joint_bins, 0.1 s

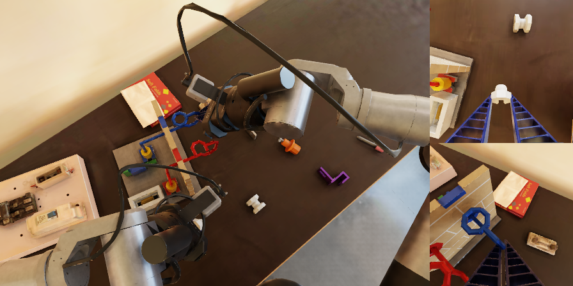R joints 74 -143 -91 -104 -104 39 -85, 504 -110 132, 49 50 -72, 72 -69 1, 7. L joints -90 53 -54 -129 91 81 63, 273 -9 95, 11 -37 -92, -95 -32 1, 30. Camera 191 -20 810, 32 -14 -94, -39 -92 0

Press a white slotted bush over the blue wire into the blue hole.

128 128 128 128 128 128 128 0 128 128 128 128 128 128 128 0
